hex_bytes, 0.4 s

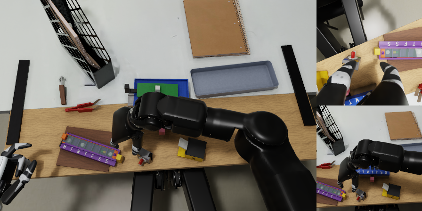R -91 793 238, -5 99 -16, -95 0 32, 42, tips 9 40 211, 14 95 203, -3 54 137, -25 64 135, -47 75 135. L -323 741 213, 79 -39 48, -47 13 87, 43, tips 6 43 187, 16 137 185, 25 88 133, 47 95 126, 69 106 120. Camera 891, 0 91 42, 100 0 0

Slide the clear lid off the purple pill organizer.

83B8D89A98098008009CB80080080080080080080080080080080080080080080083587B87F8F3B3C92293C800800800800800800800800800800800800800800800
